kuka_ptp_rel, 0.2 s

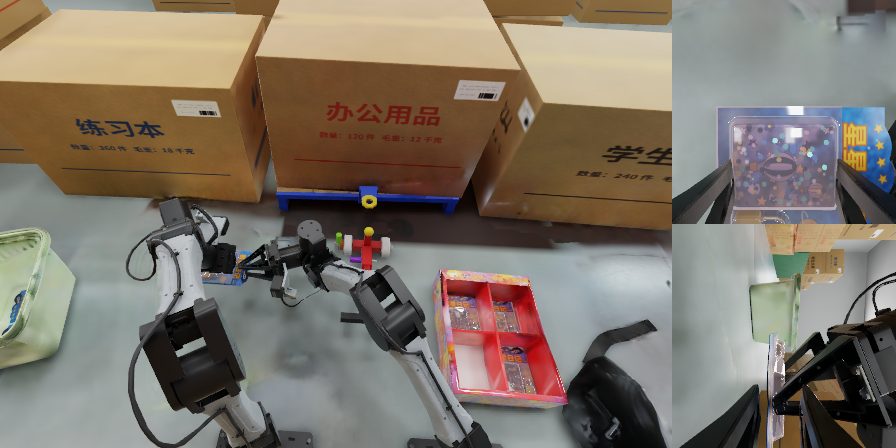R joints 39 148 104 45 -71 -90, 358 293 139, -34 94 0, -1 -1 100, 30. L joints 29 100 82 -52 13 27, 371 360 146, 41 -2 -91, -2 -100 2, 67. Camera -57 55 863, 62 2 -79, 5 -100 1

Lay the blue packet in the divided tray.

R: PTP_REL {A1 -1.19, A2 -0.42, A3 -0.92, A4 0.54, A5 -1.08, A6 0.06}
R: GRIP(30.3)
L: PTP_REL {A1 -0.20, A2 0.02, A3 0.07, A4 -0.01, A5 -0.12, A6 -0.19}
L: GRIP(27.9)
